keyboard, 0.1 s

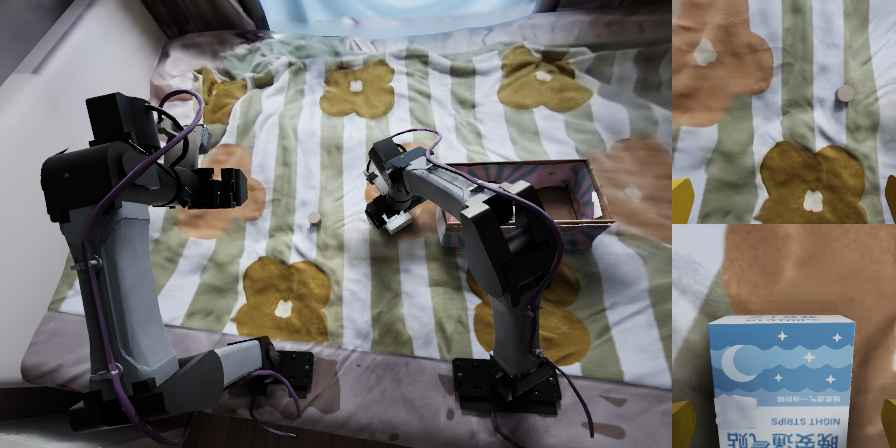R 65 739 379, -6 99 14, 85 -2 53, 91. L -275 453 294, 2 88 48, 100 -1 -4, 93. Camera 792, -10 90 43, 99 11 0

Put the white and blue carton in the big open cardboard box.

R> f2
